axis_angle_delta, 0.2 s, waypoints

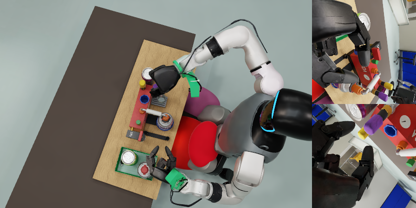R 367 -52 229, 53 -8 -84, 18 98 2, 39, tips 2 61 134, 0 110 127, -42 41 60. L 267 163 214, 31 -95 -8, -95 -32 0, 21, tips 5 -71 129, 1 -100 124, -42 -41 59. Camera 259 236 1110, 9 -24 -97, -93 -36 0

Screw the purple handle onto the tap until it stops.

right position: 0.9 -0.2 -0.1; rotation: 0.27 0.90 -0.33 25.7; gripper: 4.6; thumb: 0.0 0.1 0.0; index: 0.0 -0.1 0.0; middle: 0.0 0.0 0.0
left position: 0.0 0.0 0.0; rotation: -0.46 -0.51 0.73 0.1; gripper: 2.6; thumb: 0.0 0.0 0.0; index: 0.0 0.1 0.0
